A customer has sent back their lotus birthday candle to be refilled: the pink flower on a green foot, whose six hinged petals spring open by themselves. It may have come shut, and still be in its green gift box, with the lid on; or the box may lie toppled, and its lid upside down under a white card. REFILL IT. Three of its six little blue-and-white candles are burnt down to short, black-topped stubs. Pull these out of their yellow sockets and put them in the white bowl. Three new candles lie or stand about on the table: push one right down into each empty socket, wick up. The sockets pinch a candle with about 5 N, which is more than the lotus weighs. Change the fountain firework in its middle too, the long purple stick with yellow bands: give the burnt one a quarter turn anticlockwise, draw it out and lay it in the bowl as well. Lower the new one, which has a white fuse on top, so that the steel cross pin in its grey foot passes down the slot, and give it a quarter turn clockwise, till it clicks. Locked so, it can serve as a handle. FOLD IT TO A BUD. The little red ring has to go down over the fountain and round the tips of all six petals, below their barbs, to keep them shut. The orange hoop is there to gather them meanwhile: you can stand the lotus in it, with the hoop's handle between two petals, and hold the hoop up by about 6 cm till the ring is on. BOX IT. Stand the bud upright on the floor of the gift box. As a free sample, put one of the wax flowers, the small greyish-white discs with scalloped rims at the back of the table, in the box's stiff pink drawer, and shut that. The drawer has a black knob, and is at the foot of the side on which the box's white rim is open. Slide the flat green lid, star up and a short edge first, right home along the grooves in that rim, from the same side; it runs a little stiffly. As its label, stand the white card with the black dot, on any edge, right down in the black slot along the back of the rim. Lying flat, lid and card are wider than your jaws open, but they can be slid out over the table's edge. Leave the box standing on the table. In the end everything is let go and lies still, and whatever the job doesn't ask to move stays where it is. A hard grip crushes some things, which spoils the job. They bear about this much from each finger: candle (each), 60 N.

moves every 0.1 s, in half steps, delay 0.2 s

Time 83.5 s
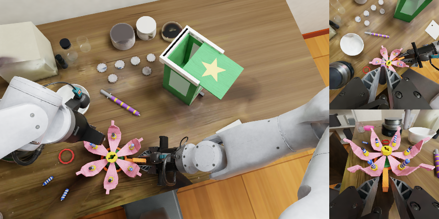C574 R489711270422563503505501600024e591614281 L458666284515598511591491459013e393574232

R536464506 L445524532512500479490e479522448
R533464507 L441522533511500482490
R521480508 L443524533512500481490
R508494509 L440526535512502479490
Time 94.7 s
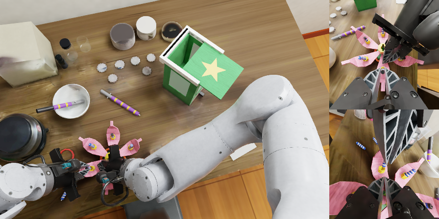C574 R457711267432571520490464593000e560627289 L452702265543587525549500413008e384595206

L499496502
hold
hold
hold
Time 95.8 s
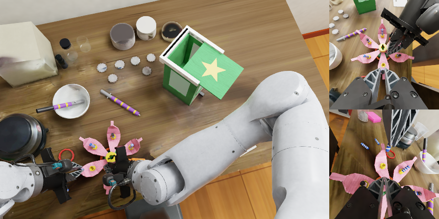C574 R464704265433571519489465593000e566623289 L447693264542588521546499411008e383593198

L434482541496508513493
L456488529497504510493
L466494540499506512493
L462498552495510517493
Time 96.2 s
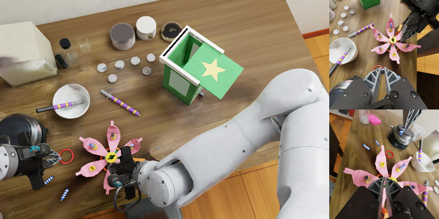C574 R466702265433571520490465593000e570621289 L434687271535592517542501409008e384590199

L457496565494512519493
L473496544496508513493
L486502550498508514493
L493508562495512517493e517500584
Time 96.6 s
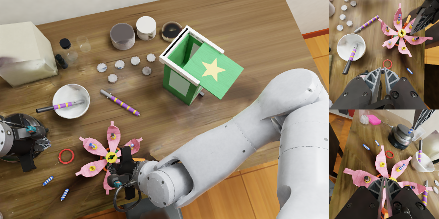C574 R466701265433571520490465593000e570621289 L427686281526596512536502407008e384588211

L494510571493514519493e526502597
L499510546495508511493
L513514543497508512493
L522520552494508513493
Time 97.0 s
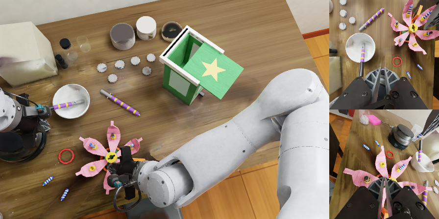C574 R466701265433571520490465593000e570621289 L425687292516598507529502404008e388587226

L532522563494510515493
L521516542497508510493
L529516537498506508493
L532522547495506509493
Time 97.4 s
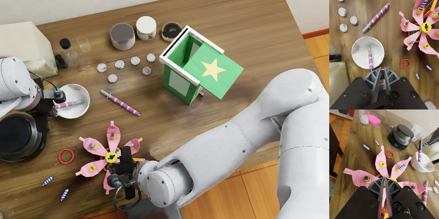C574 R466701265433571520490465593000e570621289 L429690303507600503523501403008e395587241

L545526554495510511493
L531520536498506508493
L515534513
L500546500
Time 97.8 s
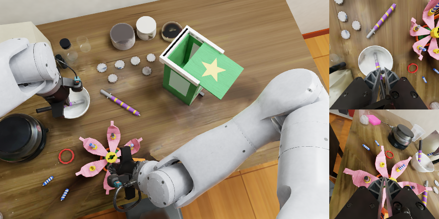C574 R466701265433571520490465593000e570621289 L435694312501600500519500402008e404590252

L499548496
L499530498
L499526498
L500526500
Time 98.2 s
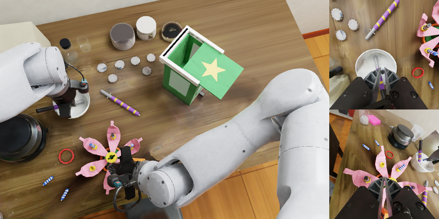C574 R466701265433571520490465593000e570621289 L436701313500600500519500402008e407594255

L501526498
L499522498
L499518498
L498516499
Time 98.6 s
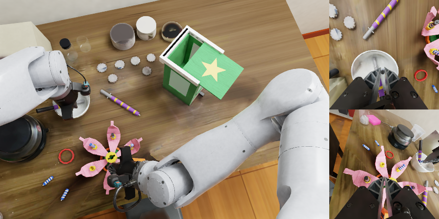C574 R466701265433571520490465593000e570621289 L436705313500600500519500402008e408597256

L500516500
L498516499
L499514498
L499512498
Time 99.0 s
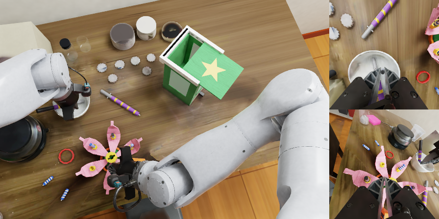C574 R466701265433571520490465593000e570621289 L436708313500600500519500402008e409598256

L501508498
L500506500
L498504499
L498504499
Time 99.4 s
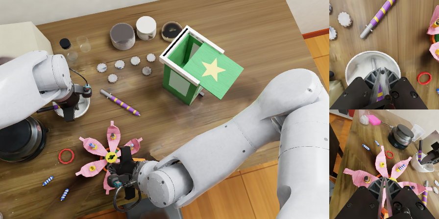C574 R466701265433571520490465593000e570621289 L436709313500600500519500402008e409599256

L499504498
L499504498
L499504498
L499504498
L499504498
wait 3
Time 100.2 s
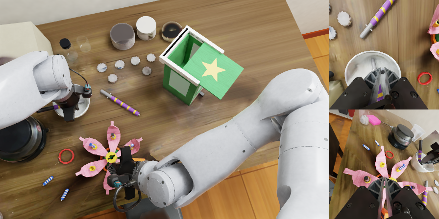C574 R466701265433571520490465593000e570620290 L436709313500600500518500402008e409599256

hold
R500496515497484495514 L500500500500500500514
R501490527495470490506 L500500500500500500510
R502486552499468487500 L500474500500500500506
R500486552499468487500 L500450500
R498484551499468487505 L498436506
R498486549498466487505 L498434506
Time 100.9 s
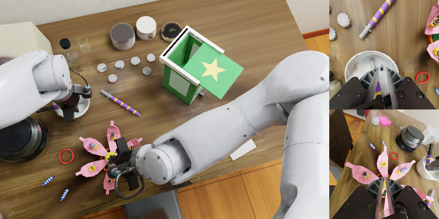C574 R467700267436577501467472590003e568610294 L436707312500600500518500402017e408598255

R498486549498466487505 L515456484510504486500
R498486549499468487500 L530480461518506474500
R499486548499468487500 L536492440519506470494
R499488546498466485500 L538492440520506468494
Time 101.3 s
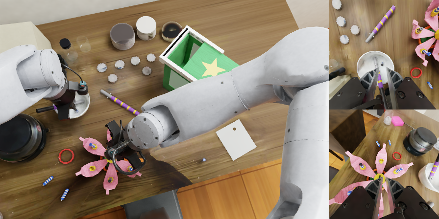C574 R467697274446582482443480580006e563598298 L438697310506600505516504401017e402592250

R497488545498466487505 L536494440520508468494
R496488544498466487505 L531494442519508470500
R496490543498468487505 L534494441519506470500
R494488542498468487500 L532496440519506470500
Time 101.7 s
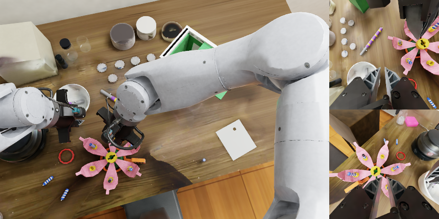C574 R467695281461586466423490562010e553592299 L447695299529594519512517402009e391594232

R495492538498468487500 L532500440517506471500
R492494535499472489500 L528502448513504475500
R495500524498480493500 L520502460509504482500
R496506513499486496505 L513512475507502490492
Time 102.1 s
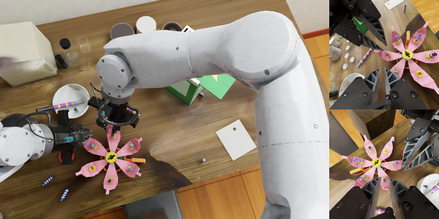C574 R468693289479587456409500542014e542592299 L454694288550581530511529405007e385596218

R498512508499490496505 L515518485505502491492
R498512506499492496500 L514520487502502492500
R500512506499492496500 L509518492504500495500e501516496
R501510504499494496500 L509514492e502514494
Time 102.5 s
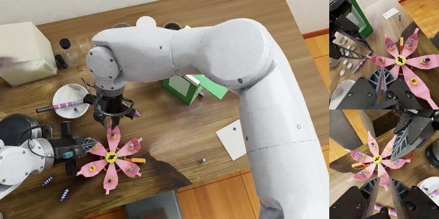C574 R467694291487587453405503532018e535594298 L458696283558575533512533406000e385598213

R501508504499496498500 L505510495501500496500
R501506504 L502508499
R501506504499498498500 L502508499502500499500
R503506503499496498500 L505508497503502497500
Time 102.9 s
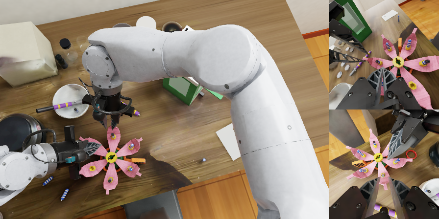C574 R467695292490587452404505528018e531597297 L460699282560572534512534407000e385601213

R501506502501496498500 L505510495
R501504502 L502508499
hold
hold
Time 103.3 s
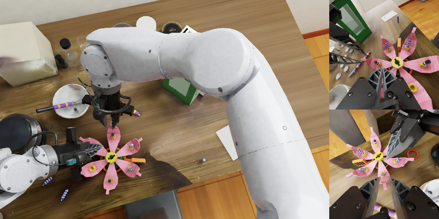C574 R467696292493587451404506526018e530598297 L461700281562571535512535407000e385602213

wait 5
R502518492 L509516505
R504532487 L518530509
R504532485 L521532508501500498500
R503526488 L517526507
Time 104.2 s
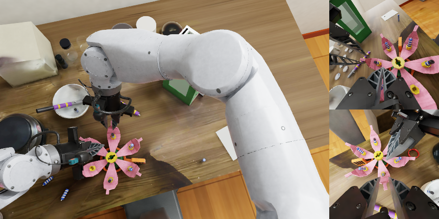C574 R467699292493587451404506526018e529599296 L462702282561571535512535407000e386603215

R502518492 L512516503
R500514494 L512510503
R499514496 L511510505
R499514496 L509510505
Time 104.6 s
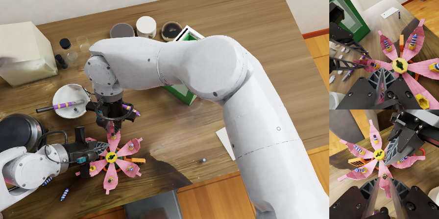C574 R468703290493587451404507525018e529602296 L465707284562570535512536407000e387606220

R499510498 L507506506
R499510498 L507506506
R499510498 L507506506
R499510498 L507506504
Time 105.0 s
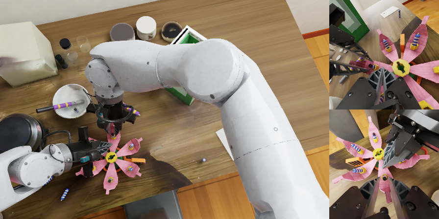C574 R468706289493587451404507525018e528603295 L466709284562570535512535407000e388608222

R499508498 L507504506
R500504500500500500482 L503500503
R500502500500500500482
R498500499500500500493
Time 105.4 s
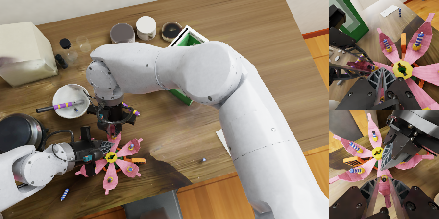C574 R468707289493587451404507525013e528604295 L468711285562570535512535407000e389609223

R498500499500500500493
R500500500500500500493
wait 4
R500498500 L499502502
R500494500 L499504502
R499490502 L500506500
R499486504 L502504499
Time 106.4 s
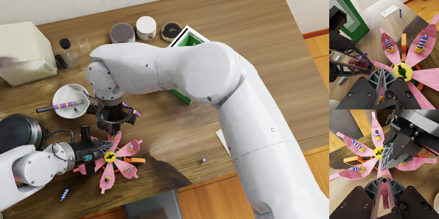C574 R468707289493587451403507525008e528604295 L467710285562570535512535407000e389609223

R496482505 L501506498
R494480507 L499506496
R492484506 L497508495
R495488505 L499504496
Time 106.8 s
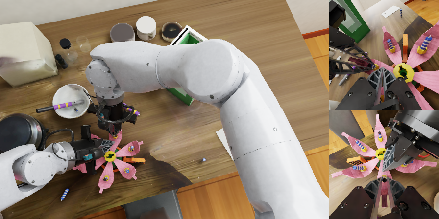C574 R469706289494587451403508525008e528603295 L468710286562570536513536408000e389609224

R499488502
R499486504 L501500496
R498486506
R498486506 L501498498
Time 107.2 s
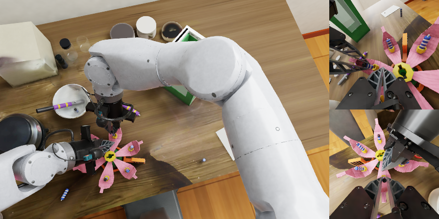C574 R468703290494587451403507525008e529602296 L468711286562570536513536408000e389609223

R497490503
R498494501
hold
hold
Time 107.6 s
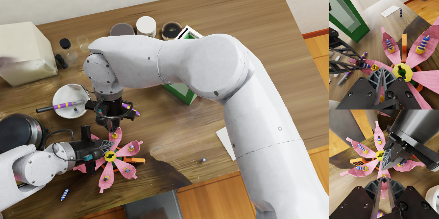C574 R468702290494587451403507525008e529600296 L468710285562570535513536407000e389608223

hold
R498480506 L488486492
R499464510 L477470485
R476460526506502508493 L466458482
R456462537510504515493 L462450479
R463472529509504513493 L469462485
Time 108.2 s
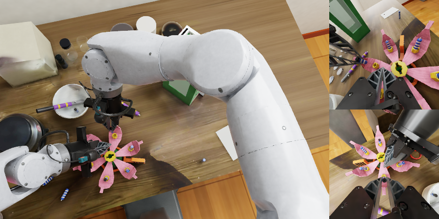C574 R467697292493587451403506525008e530598297 L465706283562570535512535407000e387606219

R460488532510504515493 L487484496
R447502539513504520493
R452504536510504517493
R451506532510504515493
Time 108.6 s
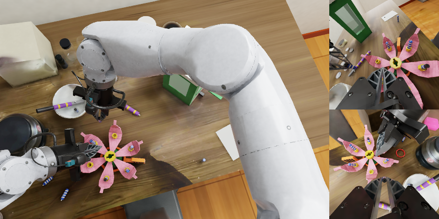C574 R458693299481589458404493528008e530596297 L460701281562570535513535407000e385602212

R443506538513504518493
R449504531510502517493
R449506533510502517493
R443508538513504518493
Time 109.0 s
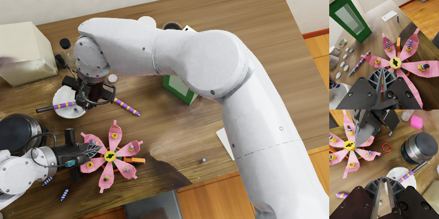C574 R448694307468589467407478530008e527598296 L460701281562570535513535407000e385602212

R450506529512504516493
R473526509504502507493
R487544496
R492548491
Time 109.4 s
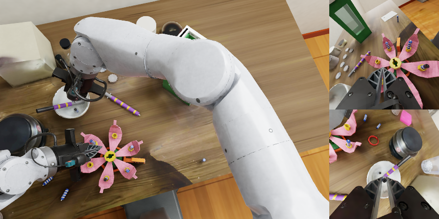C574 R438695314457587475411465530008e523602293 L460701281562570535512535407000e385602213

R495528495
R497522495
R497524497
R495524495
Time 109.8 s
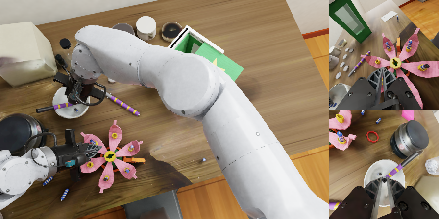C574 R437702313457587474411465530008e519608290 L460701281562570535512535407000e385602213

R495520495
R497516497
R499514498
R499514498
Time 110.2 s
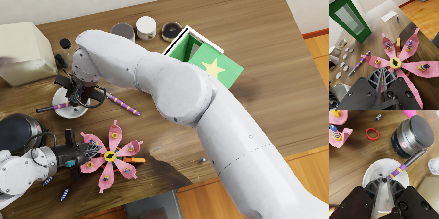C574 R436706313457587474411465530008e517612288 L460701281562570535512535407000e385602213

R499512496
R497512495
R499510498
R499506498
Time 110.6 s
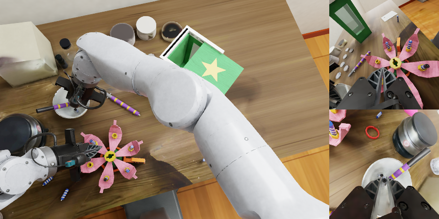C574 R436708312457587475411465530008e515614287 L460701281562570535512535407000e385602213

hold
hold
hold
hold
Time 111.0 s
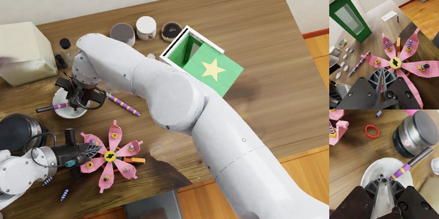C574 R435709312457587475411465530008e515615286 L460701281562570535512535407000e385601212

R501502498500498500514 L506490471498516501514
R500502500500500500510 L511480441493532502507
R500502500500500500506 L504484464496518501500
R505470504 L503486476498512499500
R510440507 L507486462496520499505
R514422516 L508484459496522501505
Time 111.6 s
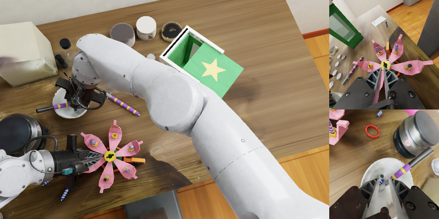C574 R436708312457587474411465530017e515614286 L462698273566572523498533405004e384600211

R510444515 L503488474498514501500
R523474486497502503500 L506488473498514499505
R537490457493504504500 L507488462496520501505
R551492446491504504500 L508486459496522501500
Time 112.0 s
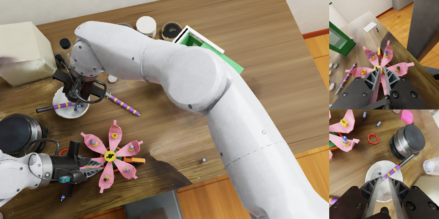C574 R438698312457586474411465530017e523604293 L463696265568572512485530406009e384598209

R538492467493502502500 L504488472498516499500
R539494465493502502493 L504502478496514501505
R542494456493504504493 L505514474496516501505
R549494445490504505500 L508520471496520501500
